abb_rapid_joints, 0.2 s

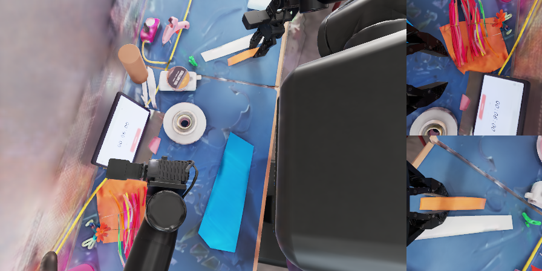R joints 55 -52 -18 -86 -16 12 35, 106 -558 20, 21 13 -97, 53 -85 0, 30. L joints -64 25 -107 -108 132 -12 75, 331 -2 116, 20 1 -98, 10 -99 1, 59. Camera 187 43 925, 5 -25 -97, -98 -20 0
T_ROB_R: MoveAbsJ [55.3,-51.9,-18.2,-86.5,-16.4,11.7,34.8], vmax, fine, tool0;
T_ROB_R: g_MoveTo 30.3;
T_ROB_L: MoveAbsJ [-64.3,24.7,-107.2,-107.5,131.9,-12.4,75.3], vmax, fine, tool0;
T_ROB_L: g_MoveTo 59.2;

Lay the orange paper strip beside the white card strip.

T_ROB_R: MoveAbsJ [54.9,-52.0,-17.7,-86.0,-16.2,11.7,34.8], vmax, fine, tool0;
T_ROB_R: g_MoveTo 25.9;
T_ROB_L: MoveAbsJ [-64.2,24.7,-107.2,-107.4,132.0,-12.4,75.1], vmax, fine, tool0;
T_ROB_L: g_MoveTo 59.7;
